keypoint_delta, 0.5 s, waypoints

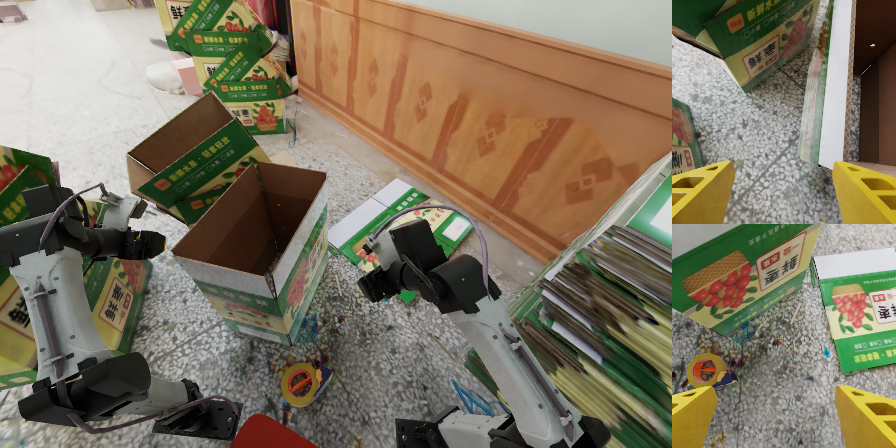R 109 542 330, -32 79 52, 80 -7 60, 74. L -443 512 396, 12 76 64, 99 -2 -17, 62. Camera 1053, 1 75 66, 100 -2 0

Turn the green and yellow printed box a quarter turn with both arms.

R442488500484483496450481507 L514489497504483512522486516
